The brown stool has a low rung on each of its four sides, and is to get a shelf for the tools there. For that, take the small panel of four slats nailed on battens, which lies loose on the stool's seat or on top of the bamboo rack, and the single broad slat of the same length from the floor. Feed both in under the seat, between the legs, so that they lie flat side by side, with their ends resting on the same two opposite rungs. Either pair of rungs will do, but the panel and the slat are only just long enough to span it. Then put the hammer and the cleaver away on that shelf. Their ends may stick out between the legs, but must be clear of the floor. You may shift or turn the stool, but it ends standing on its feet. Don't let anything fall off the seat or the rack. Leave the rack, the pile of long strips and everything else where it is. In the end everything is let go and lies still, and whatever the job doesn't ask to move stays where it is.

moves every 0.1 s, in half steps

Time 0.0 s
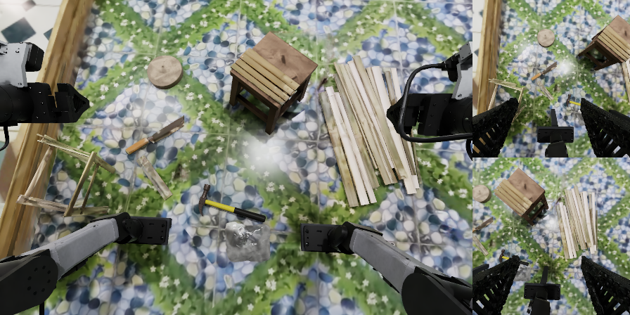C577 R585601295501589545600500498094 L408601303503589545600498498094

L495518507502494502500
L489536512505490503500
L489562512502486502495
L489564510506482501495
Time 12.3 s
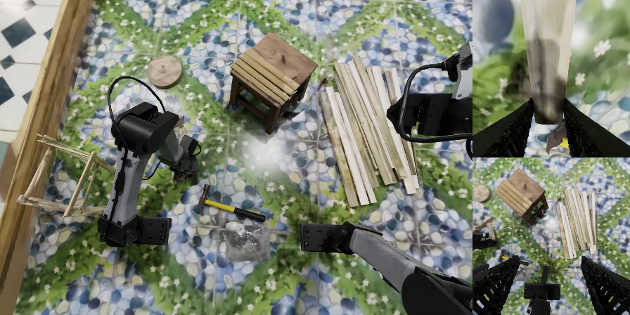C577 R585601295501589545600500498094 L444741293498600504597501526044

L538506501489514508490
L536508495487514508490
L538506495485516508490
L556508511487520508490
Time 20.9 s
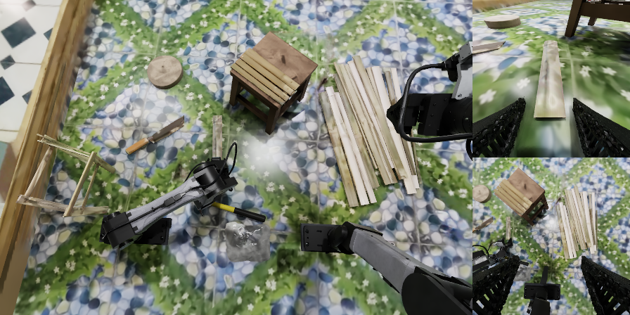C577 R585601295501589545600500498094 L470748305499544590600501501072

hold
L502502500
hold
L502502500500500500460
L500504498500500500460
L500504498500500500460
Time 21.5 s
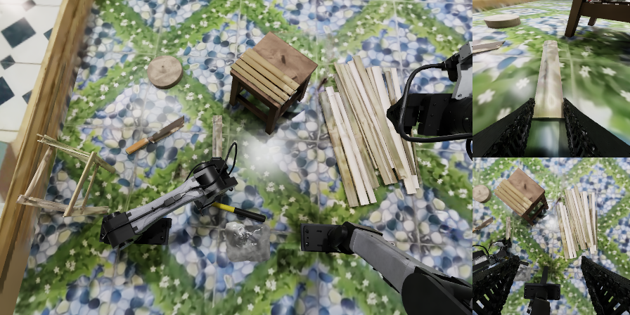C577 R585601295501589545600500498094 L471748305499544590600500501044

L500502498500500500460
L498502498500500502460
L498502498500500502460
hold
hold
hold
hold
L496502499
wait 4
L502488502500500500490
L506476503502500498490
L505464503
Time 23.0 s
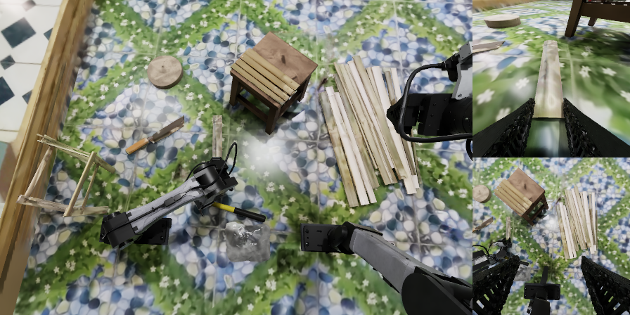C577 R585601295501589545600500498094 L471748305499544590600500501044

L507452505
L509440507
L522428513505500493490
L537420519507502489490
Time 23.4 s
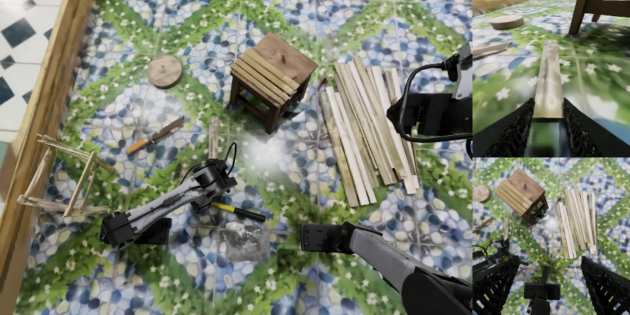C577 R585601295501589545600500498094 L467745303497546589600505501045

L546416524506504485490
L546414526506506485490
L544412524504510485490
L540404527498518486490
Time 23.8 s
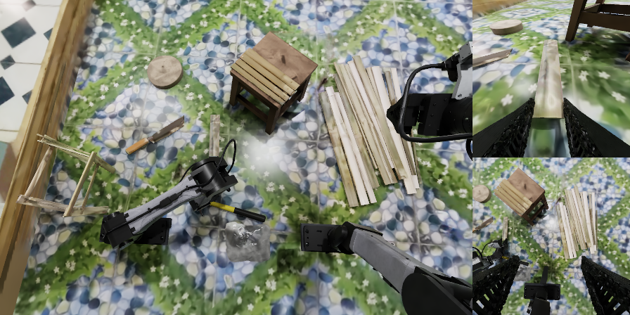C577 R585601295501589545600500498094 L468739303498547588600504500045

L537394533494524487490
L532382542490536487490
L533378546488546487490
L524382545488556489490
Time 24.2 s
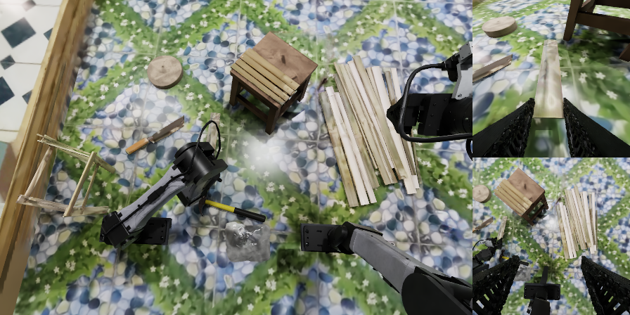C577 R585601295501589545600500498094 L463728306506560580599506488045

L520386540490562489490
L521392535496566486490
L522394531502570486490
L531406534512572482490
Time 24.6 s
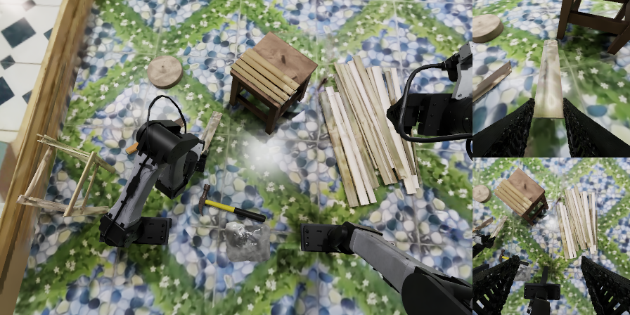C577 R585601295501589545600500498094 L457719310522568570595503467045

L535416536518572481490
L547430534522564483490
L555434531524554483490
L559436532526544482490
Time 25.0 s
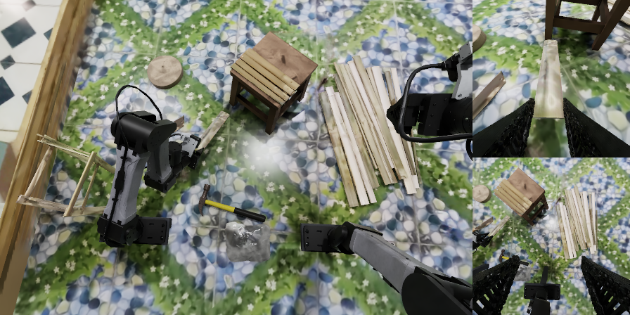C577 R585601295501589545600500498094 L456717311539567563586498449045

L557438537526538482490
L550438542528532482490
L540442539524528485490
L533446532522522487490
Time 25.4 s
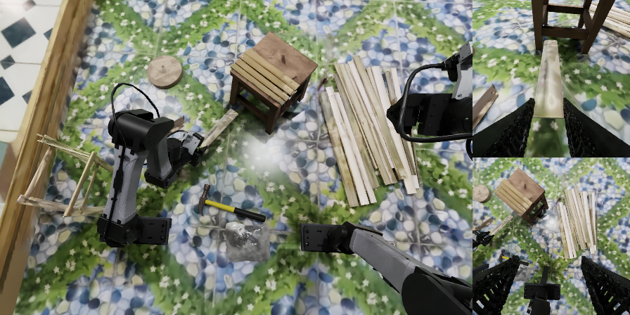C577 R585601295501589545600500498094 L460715314548563561580498440045

L530450524519518489490
L529452520517516490490
L527452521517514490490
L525452523517512490490
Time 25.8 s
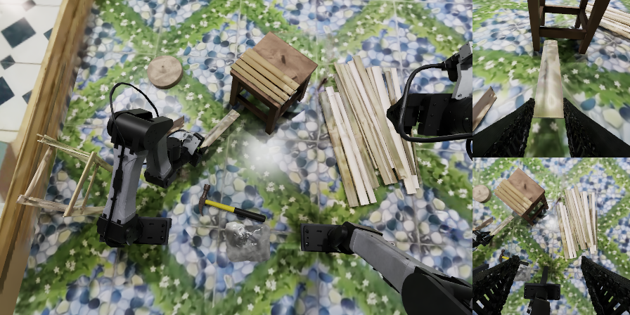C577 R585601295501589545600500498094 L460715314550563560578497437045

L526452525517510490490
L522452525517508490490
L518456526517506492490
L513466520513504494490
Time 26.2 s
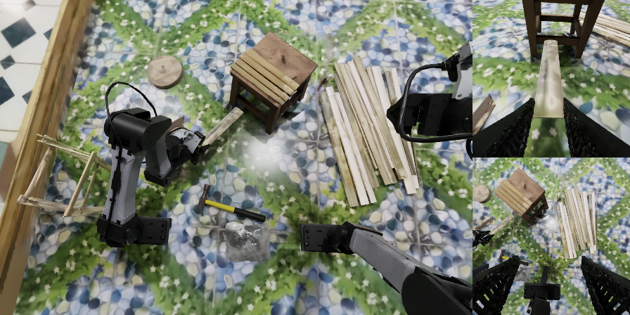C577 R585601295501589545600500498094 L462712315554559560576497435045

L506478513509502495490
L503488508506500497490
L501494504
hold
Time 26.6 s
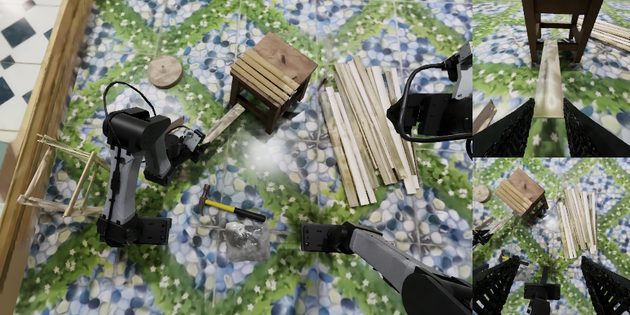C577 R585601295501589545600500498094 L463709317556556561575498434045

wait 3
L498504498
L498504498
L498504498
L498504498
L498504498
L498504498
L498504498
L496502501
L496504501
L503514510
